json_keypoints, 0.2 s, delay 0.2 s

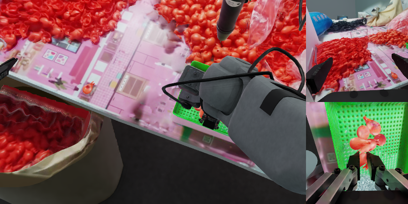R 515 -125 29, 24 1 -97, 97 -2 24, 16. L 420 320 179, 93 -27 -26, -27 -96 3, 100. Camera 155 -135 959, 33 15 -93, 41 -91 0
{"right": {"points": [486.5, -125.9, 145.3, 497.8, -124.4, 24.5, 532.3, -125.0, 33.0]}, "left": {"points": [308.3, 351.9, 210.6, 403.3, 261.9, 180.4, 435.8, 377.8, 177.3]}}

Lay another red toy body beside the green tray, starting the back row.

{"right": {"points": [487.9, -128.4, 146.8, 501.9, -127.4, 26.7, 532.0, -127.9, 34.2]}}
